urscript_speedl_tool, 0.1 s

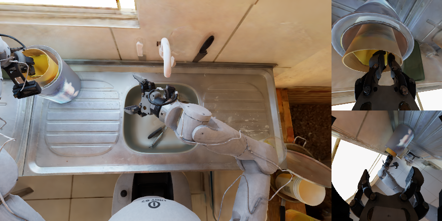R -75 588 193, -77 38 51, -23 58 -78, 112. L -457 646 289, -14 97 18, -93 -7 -35, 5. Camera 866, 8 97 21, 100 -8 0

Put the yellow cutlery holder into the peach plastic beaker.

speedl(in_tool([0.000, 0.000, 0.000, 0.00, 0.00, 0.00]), a=5) # right
rq_move(18) # right
speedl(in_tool([0.011, -0.007, 0.039, 0.06, 0.03, -0.02]), a=5) # left
rq_move(255) # left
